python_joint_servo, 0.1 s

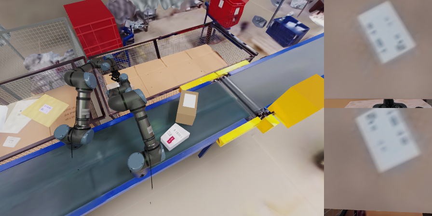R joints -46 -142 -75 -40 100 -2, 636 198 347, 4 28 -96, 74 -66 -16, 88. L joints -76 -143 -63 -78 82 150, 747 312 360, -19 -19 -96, -70 72 0, 0. Camera -150 -550 1628, 50 19 -85, 35 -94 0
right.servo_j([-0.794, -2.479, -1.303, -0.703, 1.749, -0.034])
right.gripper.move(0.088)
left.servo_j([-1.329, -2.494, -1.098, -1.355, 1.433, 2.619])
left.gripper.move(0.000)

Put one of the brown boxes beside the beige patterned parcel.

right.servo_j([-0.780, -2.687, -1.150, -0.628, 1.747, -0.003])
left.servo_j([-1.303, -2.668, -1.019, -1.275, 1.441, 2.662])
